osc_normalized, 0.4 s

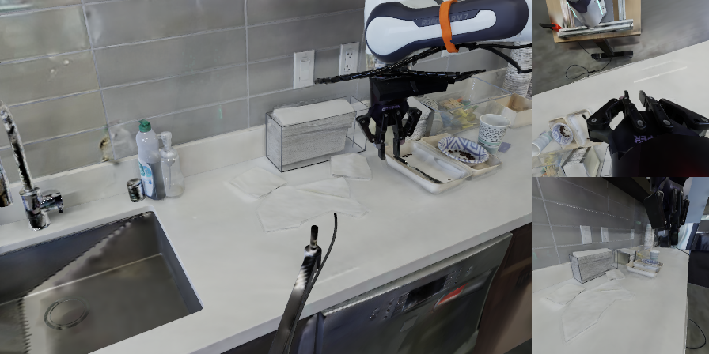R 401 203 261, -18 -8 -98, 6 99 -9, 30. Camera -394 671 777, 81 -20 -55, -24 -97 0

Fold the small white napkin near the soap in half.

[0.194, 0.180, -0.128, 0.027, -0.061, 0.094, 0.31]
